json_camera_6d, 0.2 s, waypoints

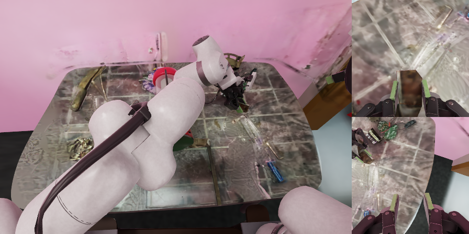R 515 -128 724, -19 14 97, 90 -36 23, 45. L 277 -45 958, 56 64 52, -44 77 -46, 40. Camera 855, 1 -51 -86
{"right": {"position": [0.515, -0.128, 0.724], "rotation": [-0.387, -0.920, 0.058, 0.903, -0.365, 0.229], "gripper": 0.045}, "left": {"position": [0.277, -0.045, 0.958], "rotation": [0.697, -0.030, -0.717, -0.445, 0.766, -0.464], "gripper": 0.040}}

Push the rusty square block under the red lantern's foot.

{"right": {"position": [0.515, -0.128, 0.724], "rotation": [-0.386, -0.921, 0.058, 0.903, -0.365, 0.229], "gripper": 0.046}, "left": {"position": [0.245, -0.054, 0.908], "rotation": [0.724, -0.080, -0.685, -0.367, 0.796, -0.481], "gripper": 0.000}}
